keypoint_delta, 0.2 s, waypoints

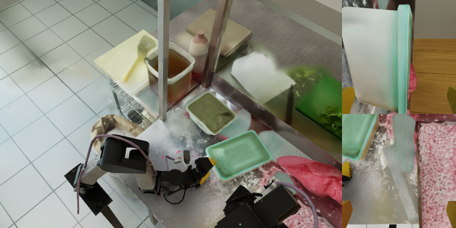R 227 739 179, 36 86 35, 70 0 -72, 94. L 145 984 399, 88 13 46, 12 -99 5, 94. Camera 1056, 0 84 55, 100 0 0

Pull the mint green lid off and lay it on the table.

R500500500497499503503499497 L504498509498536491509458496
